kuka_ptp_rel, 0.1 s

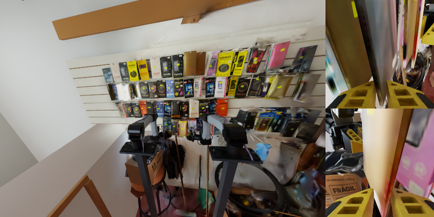R joints 8 191 93 82 -58 -14, 438 -52 46, 40 90 -15, 91 -40 0, 18. L joints 1 192 99 73 65 18, 464 103 42, 41 -90 -14, -91 -41 1, 11. Camera -411 1 694, 91 18 -37, 16 -98 -8

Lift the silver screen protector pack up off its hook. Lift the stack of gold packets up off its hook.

R: PTP_REL {A1 -0.02, A2 -0.33, A3 -0.44, A4 -0.48, A5 0.00, A6 -0.54}
R: GRIP(9.2)
L: PTP_REL {A1 0.03, A2 0.03, A3 0.02, A4 -0.06, A5 0.00, A6 0.00}
L: GRIP(11.0)
